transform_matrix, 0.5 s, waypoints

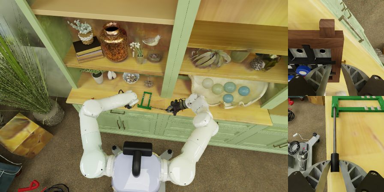R 528 -205 36, 8 64 -76, 99 -13 -1, 13. L 567 196 55, 37 34 -86, -68 74 0, 15. Camera -100 -33 1222, 54 3 -84, 7 -100 1
right matrix: 0.101 0.992 0.078 0.528 0.758 -0.128 0.640 -0.205 0.644 -0.006 -0.765 0.036; gripper: 0.013
left matrix: -0.635 -0.678 0.372 0.567 -0.587 0.735 0.338 0.196 -0.502 -0.004 -0.865 0.055; gripper: 0.015

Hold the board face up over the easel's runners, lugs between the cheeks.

right matrix: 0.102 0.992 0.078 0.528 0.758 -0.129 0.639 -0.205 0.644 -0.006 -0.765 0.036; gripper: 0.000
left matrix: -0.837 -0.258 0.482 0.640 -0.222 0.966 0.131 0.111 -0.500 0.003 -0.866 0.071; gripper: 0.000
